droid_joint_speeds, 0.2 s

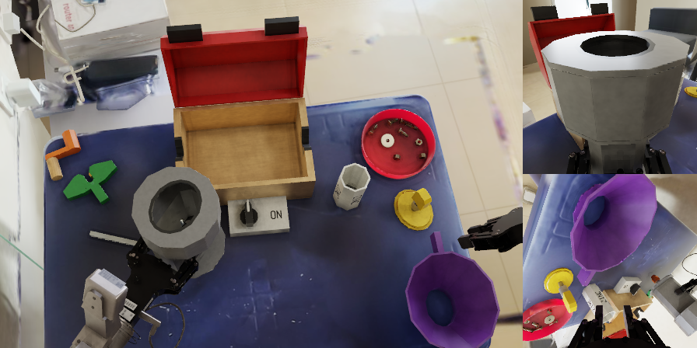R joints 91 90 -107 -99 -111 -51 -51, 334 -315 162, 11 63 -77, -47 71 52, 25. L joints 28 16 3 -116 -6 5 -30, 394 103 129, 76 -63 -18, -64 -77 1, 54. Camera 153 12 988, 36 -5 -93, -14 -99 0

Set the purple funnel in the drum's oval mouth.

[-0.09, 0.09, -0.09, 0.23, -0.35, 0.12, -0.44, 0.65, 0.00, 0.00, 0.00, 0.00, 0.00, 0.00, 0.00, 0.45]
